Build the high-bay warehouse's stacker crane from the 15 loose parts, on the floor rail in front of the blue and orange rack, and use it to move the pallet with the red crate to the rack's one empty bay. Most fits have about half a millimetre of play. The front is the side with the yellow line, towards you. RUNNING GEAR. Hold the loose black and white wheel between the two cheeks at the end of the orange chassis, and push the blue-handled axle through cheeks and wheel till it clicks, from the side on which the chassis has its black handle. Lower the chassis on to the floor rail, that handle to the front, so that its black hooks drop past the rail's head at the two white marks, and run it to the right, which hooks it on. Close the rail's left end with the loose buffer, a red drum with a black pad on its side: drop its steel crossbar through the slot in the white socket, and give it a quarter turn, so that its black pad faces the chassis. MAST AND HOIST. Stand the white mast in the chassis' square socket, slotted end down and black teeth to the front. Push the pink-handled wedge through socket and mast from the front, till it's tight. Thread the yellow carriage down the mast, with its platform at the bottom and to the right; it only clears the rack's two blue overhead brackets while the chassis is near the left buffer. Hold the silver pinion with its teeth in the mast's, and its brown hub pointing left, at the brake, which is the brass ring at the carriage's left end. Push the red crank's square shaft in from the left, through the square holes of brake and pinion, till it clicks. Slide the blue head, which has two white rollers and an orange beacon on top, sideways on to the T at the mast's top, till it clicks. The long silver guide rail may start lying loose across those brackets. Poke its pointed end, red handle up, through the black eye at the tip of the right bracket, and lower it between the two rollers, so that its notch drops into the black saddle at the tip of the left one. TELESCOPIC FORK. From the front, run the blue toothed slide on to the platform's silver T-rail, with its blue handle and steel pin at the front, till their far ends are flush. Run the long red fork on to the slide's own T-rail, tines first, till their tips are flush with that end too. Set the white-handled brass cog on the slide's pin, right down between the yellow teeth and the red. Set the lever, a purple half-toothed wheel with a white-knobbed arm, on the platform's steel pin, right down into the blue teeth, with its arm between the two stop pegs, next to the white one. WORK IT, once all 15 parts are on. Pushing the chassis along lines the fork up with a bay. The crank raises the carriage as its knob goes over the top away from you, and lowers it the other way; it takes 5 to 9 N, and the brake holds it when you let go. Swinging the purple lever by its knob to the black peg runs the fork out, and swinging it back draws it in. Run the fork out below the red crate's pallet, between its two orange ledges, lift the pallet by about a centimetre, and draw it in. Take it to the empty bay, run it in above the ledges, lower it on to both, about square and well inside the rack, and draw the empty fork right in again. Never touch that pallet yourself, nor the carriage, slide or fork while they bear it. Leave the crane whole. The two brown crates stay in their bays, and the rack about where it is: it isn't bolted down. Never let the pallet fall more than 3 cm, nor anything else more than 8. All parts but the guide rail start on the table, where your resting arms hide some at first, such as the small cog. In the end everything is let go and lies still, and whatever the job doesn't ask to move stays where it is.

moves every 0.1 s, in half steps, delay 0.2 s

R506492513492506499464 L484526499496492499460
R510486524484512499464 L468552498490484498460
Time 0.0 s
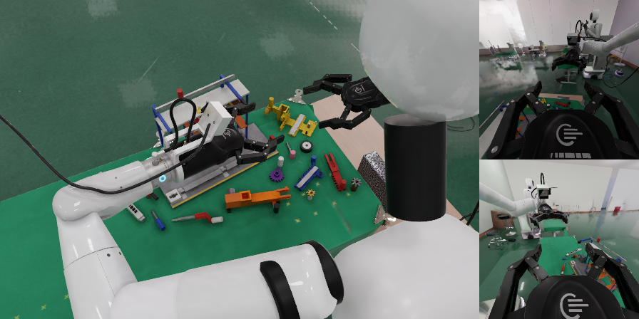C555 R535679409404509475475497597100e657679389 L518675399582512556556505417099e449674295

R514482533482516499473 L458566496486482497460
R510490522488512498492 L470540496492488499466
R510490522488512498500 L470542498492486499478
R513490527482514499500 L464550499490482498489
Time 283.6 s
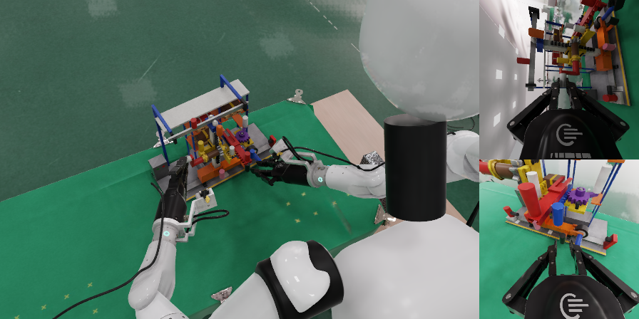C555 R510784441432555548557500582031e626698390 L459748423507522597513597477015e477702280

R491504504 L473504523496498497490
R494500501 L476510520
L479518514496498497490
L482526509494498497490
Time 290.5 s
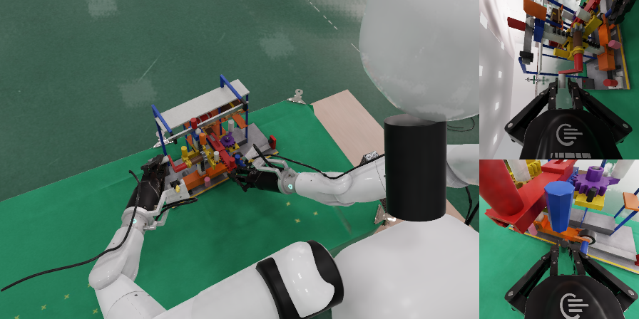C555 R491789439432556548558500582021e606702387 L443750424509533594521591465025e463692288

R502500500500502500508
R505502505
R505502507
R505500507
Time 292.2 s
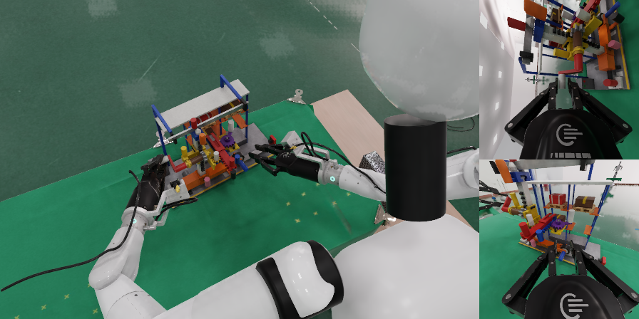C555 R507760443420529552555500584032e636702381 L443750424509533594521591465025e463692288

R466466542506506509500
R479480525505504505500
R482492519
R480498521502502502500
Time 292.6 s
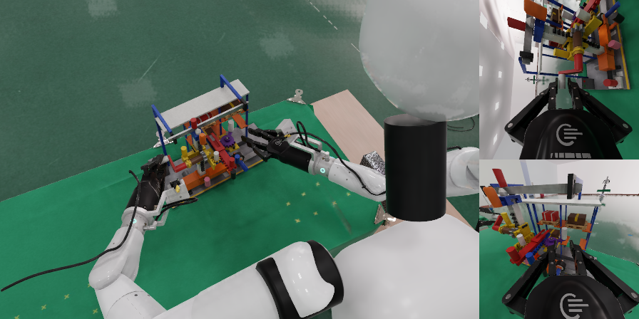C555 R502753452421521557559500581032e629703383 L443750424509533594521591465025e463692288

R479496523
R481496515
R483498513502502500500
R486498512
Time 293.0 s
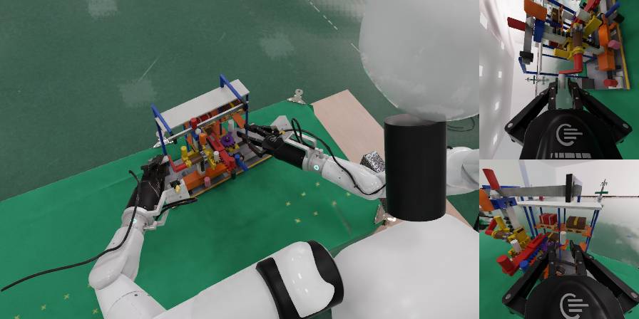C555 R499753456421519559560500580032e624703383 L443750424509533594521591465025e463692288

R488498512
R491496517
R490498512502502500500
R491498504
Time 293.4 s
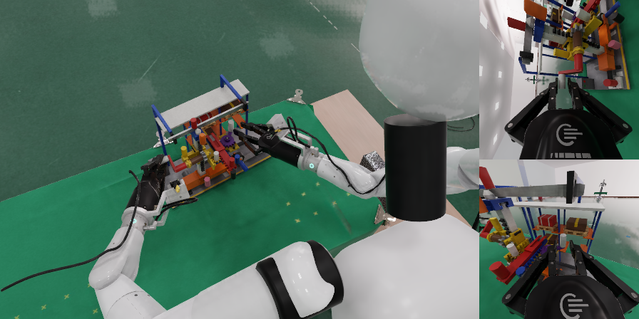C555 R497753458422519560561500580032e621704384 L443750424509533594521591465025e463692288

R496498501
hold
hold
hold
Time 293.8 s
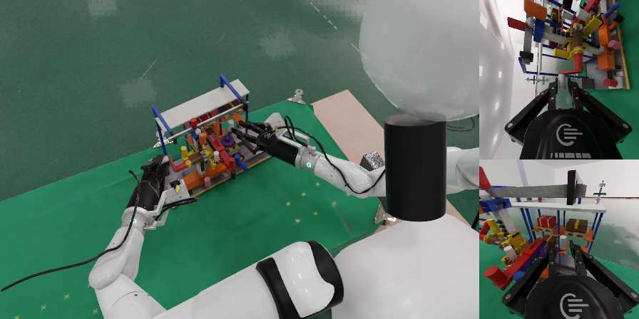C555 R495753459422518560561499579032e618704384 L443750424509533594521591465025e463692288

R488504510502500502496 L499496496502500500475
R476508518 L500492492502500502475
R470504517 L500496492500500500485
R471498513 L499498496500500500486
R484498507502498500483 L498500500500500500486
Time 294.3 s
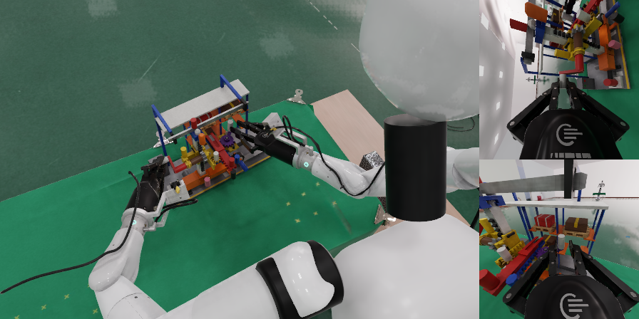C555 R493755461422518560561500579029e615704384 L443749423509533594521592466015e463692287

R492496500502498500483
R498496502502500498488
R500496502500500500494
R504498501500500502494
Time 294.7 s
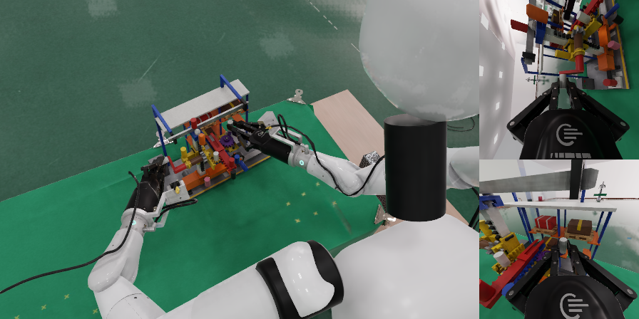C555 R490755463422517560561499580018e611703385 L443749423510533594521592466016e463692287

R510500500500500500494
R513500496500500498504
R517500495
R520502492
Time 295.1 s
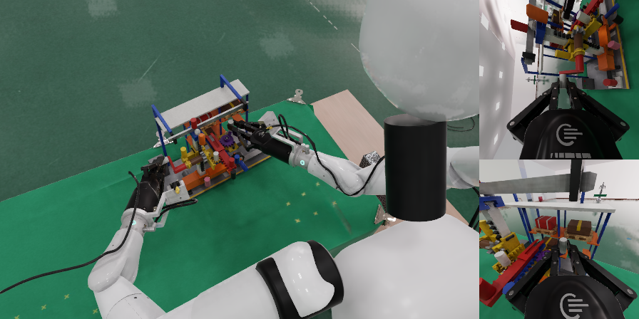C555 R491754462422517560560499580018e612703385 L443749423510533594521592466016e463692287

R520502490
R521502486
R519502483
R518502481
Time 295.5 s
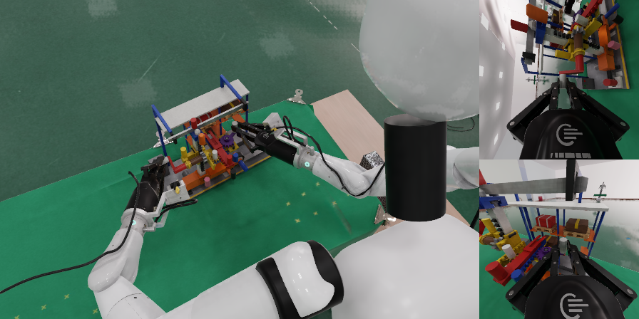C555 R494754460422517560560499580018e616704384 L443749423510533594521592466016e463692287

R514502478
R511502476
R509502473
R505502472
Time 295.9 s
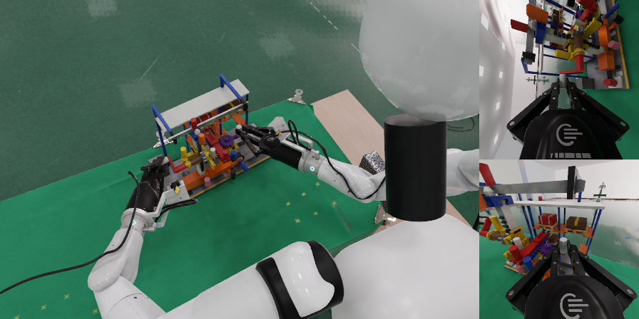C555 R497754457422517560561499580018e620705382 L443749423510533594521592466016e463692287

R503502474
R499500475
R496500477
R497500483
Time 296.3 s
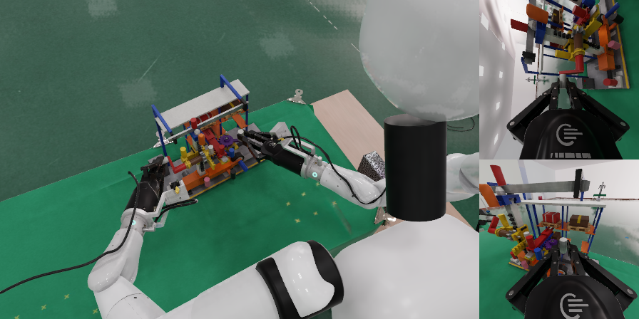C555 R499754452422517560561499580018e623706380 L443749423510533594521592466016e463692287

R494500487
R494498487
R494498487
R492498486
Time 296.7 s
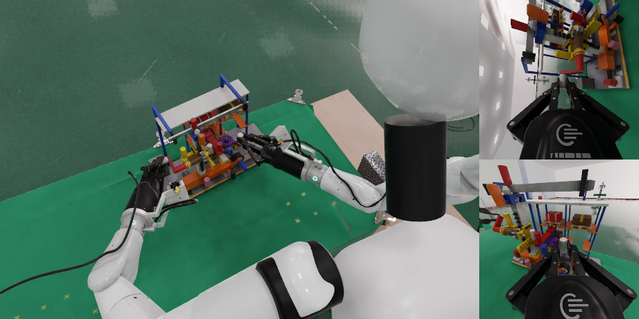C555 R498755449422517560561499579018e623707378 L443749423510533594521592466016e463692287

R492498488
R494498491
R495498493
R496498497
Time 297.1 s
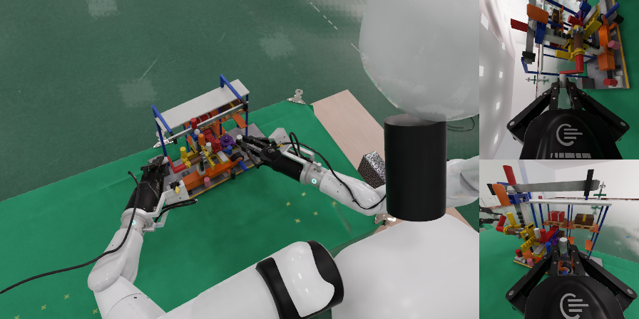C555 R497755447422517560561499580018e623707377 L443749423509533594521592466016e463692287

R498498498
hold
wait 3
R496496501500500500514 L500502498
R495496505 L498504498
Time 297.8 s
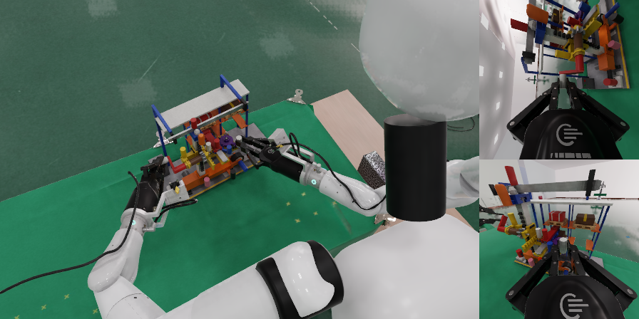C555 R497755447422517560561499580018e623708377 L443749423509533594521592466016e463692287

R495496503 L498504498
R499498504500500500492 L498504500
R500498502500500500490 L488520500494498497490
R502496502500500500493 L477536502489498494490
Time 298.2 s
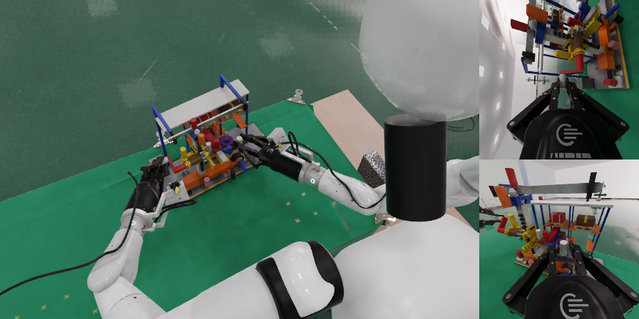C555 R496754447422517560561499580029e623707377 L443749423510533594521592466016e463692288

R502492502 L486546497487500493490
R504492503 L496550491487500495490
R504490503 L507554483488500498490
R504490503 L519558477490500498490
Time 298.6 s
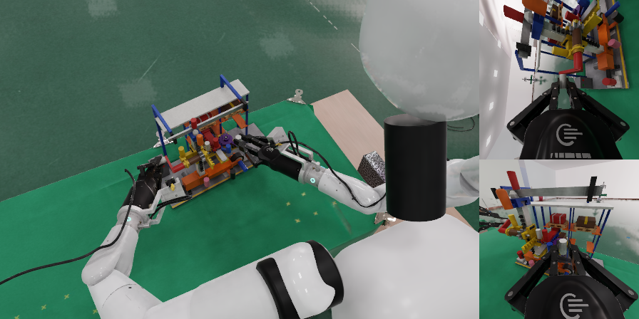C555 R496752447422517560560499580021e623707378 L441752424511536593525589463015e461691292

R504490503 L525552474492500499490
R504490503 L530544471492502500490
R504490503 L527524475494502501490
R502492502 L525518476
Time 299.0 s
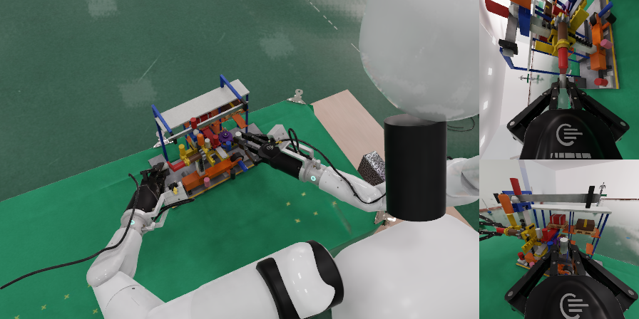C555 R496750447422517560560499580021e624707378 L442757423510538592527588460015e462692291

R502494502 L524512478
R502494502 L520508481
R500496500 L517508487
L514508492
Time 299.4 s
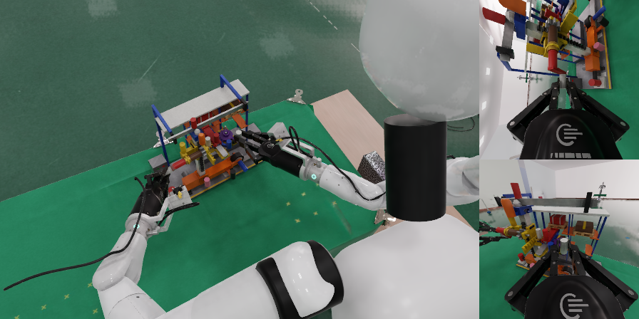C555 R496748447422517560561499580021e625707378 L445758420510540591526587459015e463692287

L507504495
L502502498
L502502500
L500500500
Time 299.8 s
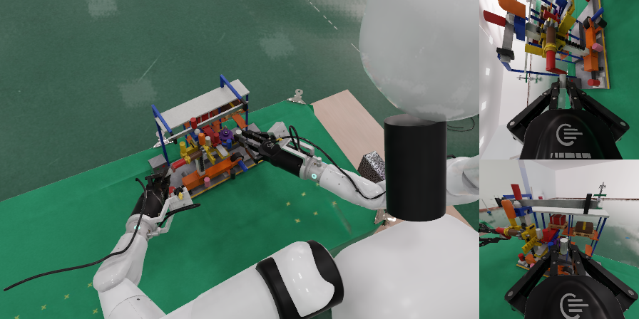C555 R496748447422517560561499580021e625706378 L445758419510540591526587458015e463692286

L498498502
hold
hold
hold
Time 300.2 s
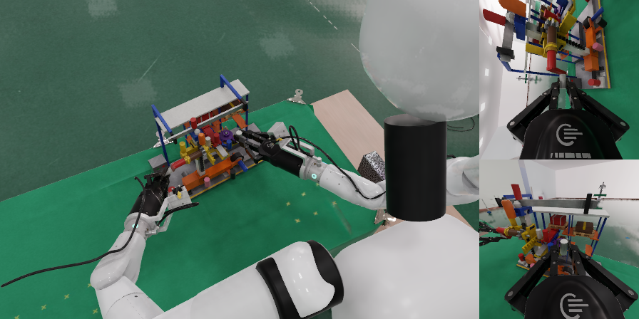C555 R496748447422517560561499580021e625706378 L445758420511541591526587458015e462691287

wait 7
R502502500500500500490
R502502500502500500490
R502502500502500500493
R502502500500500500494
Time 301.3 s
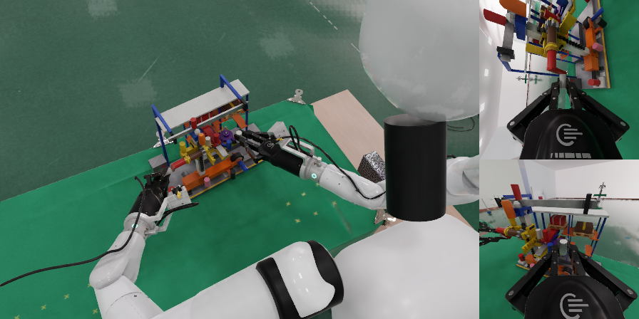C555 R496748447422517560561499580018e625706378 L445758419511541591526587458015e462691287

R502502502500500500494
R505502507500500500504
R505502515
R507502520
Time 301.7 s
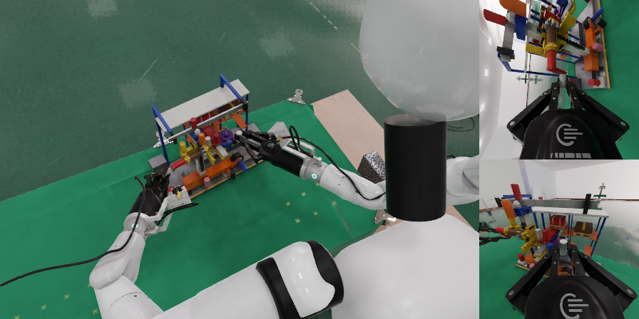C555 R497748447422517560560499580018e625706378 L445758419511541591526587458015e462691287

R506502522
R506502523
R503502525
R501500527
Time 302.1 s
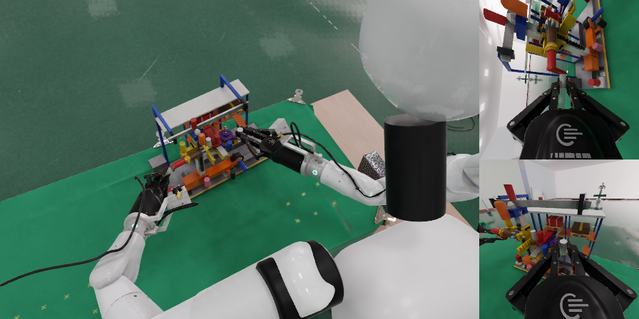C555 R497748451422517560561499580018e625705380 L445758419511541591526587458015e462691287

R497500526
R493502527
R489502526
R488500522
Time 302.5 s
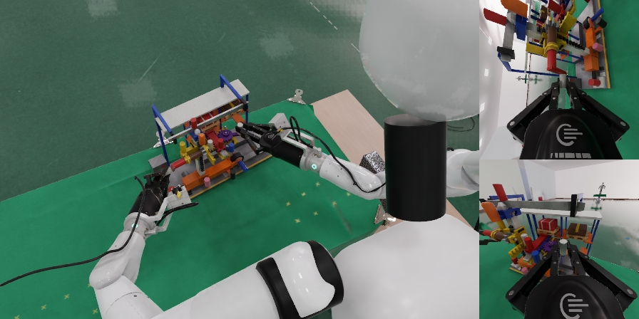C555 R497748455422517560561499580018e624704382 L445758419511541591526587458015e462691287

R484500519
R483502517
R481500515
R482500511
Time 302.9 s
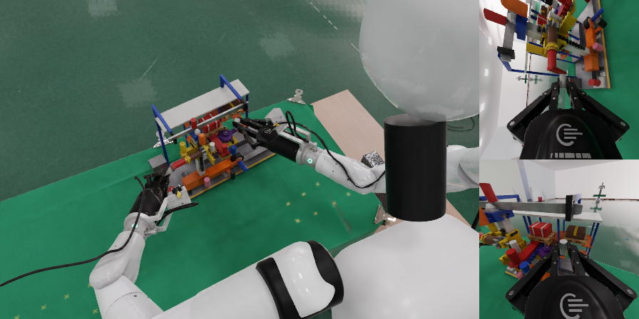C555 R495748460422517560561499579018e621703385 L445758419511541591526587458015e462691287

R487502506
R487502504
R487502504
R487502502
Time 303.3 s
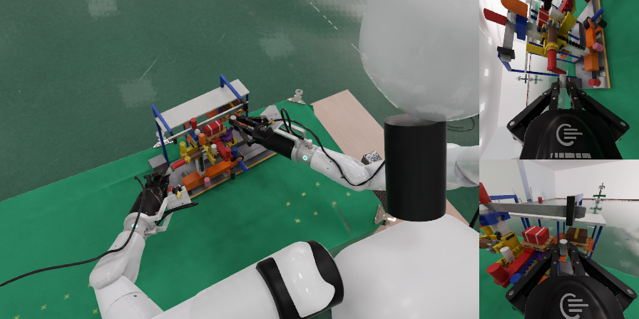C555 R492748462422517560561499579018e617703386 L445758419511541591526587458015e462691287

R487502502
R487502502
R492502500
R496502497
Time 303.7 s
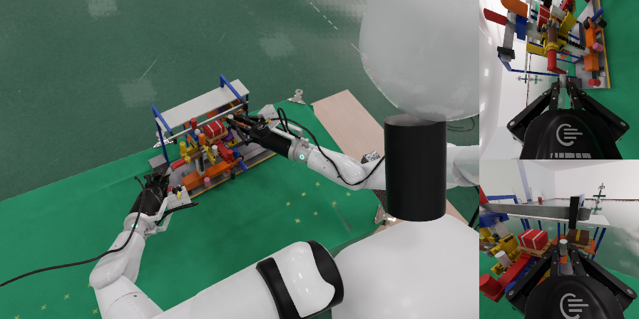C555 R490748463422517560561499579018e615703386 L445758419511541591526587458015e462691287

hold
hold
hold
hold
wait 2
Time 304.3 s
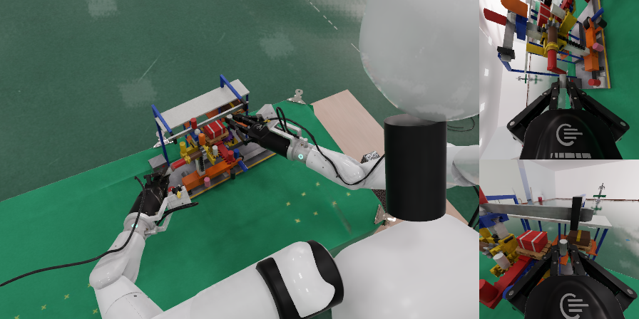C555 R489748463422517560561499579018e614703386 L445758419511541591526587458015e462691287

R494502499500492500500
R492502499500484500500
R494498499503488496500
R496498499505494497500
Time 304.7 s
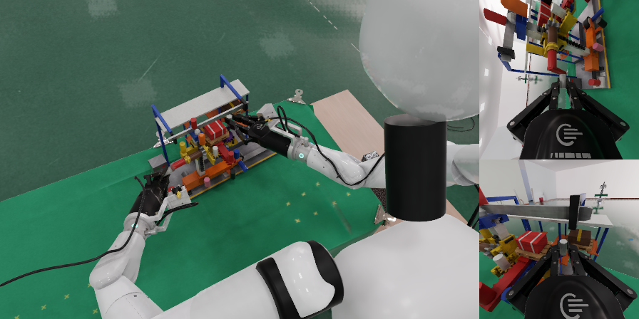C555 R489748463420516558558501581018e614702387 L445758419511541591526587458015e462691287

R500500500500498500514
R500500502502500498506
R523494486
R546484474
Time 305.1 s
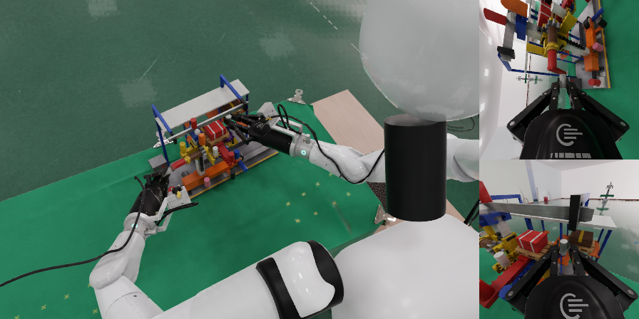C555 R488748463418517554555499584023e616699390 L445758419511541591526587458015e462691287

R560502462496500499504
R561516458494502497500
R555516466494502497500
R548524462493502495500
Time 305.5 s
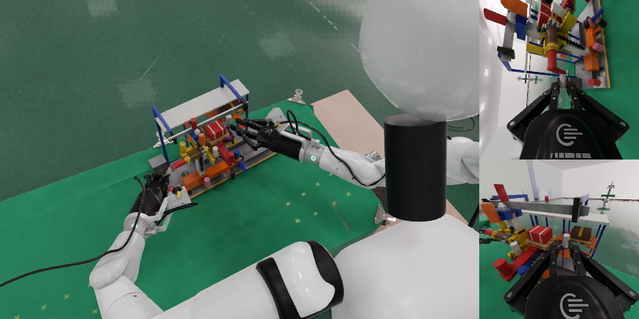C555 R495748456417518554554498584026e625700387 L445758419511541591526587458015e462691287

R546532462494502491500
R540536459491500492500
R531546463490500490500
R524552468492498486500
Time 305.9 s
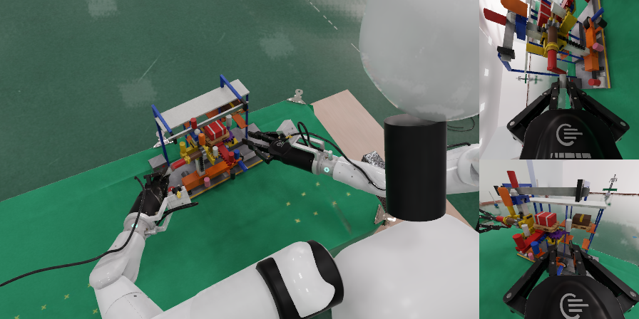C555 R503753446418524552554499584028e634701383 L445758419511541591526587458015e462691287

R515552464490498488500
R503556474488500486500
R488560477486504485500
R479546484490506488500
